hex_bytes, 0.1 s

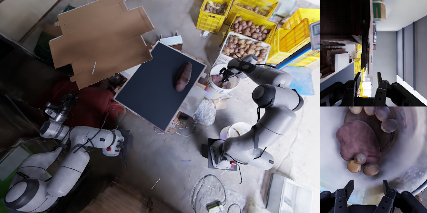R 541 1116 588, -35 94 0, 10 4 -99, 66. L -683 843 344, 44 -3 90, 0 -100 -3, 40. Camera 1466, -4 96 27, 100 4 0

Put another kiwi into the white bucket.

7FB8058008008008003FE8008008008008008008C9
